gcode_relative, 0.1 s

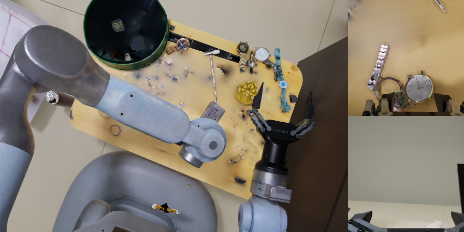R 475 -188 350, 98 19 3, 19 -98 1, 103. L 309 -27 53, 3 12 -99, -25 -96 -12, 54. Camera 293 9 1056, 4 1 -100, 37 -93 1

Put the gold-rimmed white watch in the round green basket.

T2 G91 G1 X-1.4 Y-4.0 Z-1.0 A0.0 B0.1 C0.3 S55.3
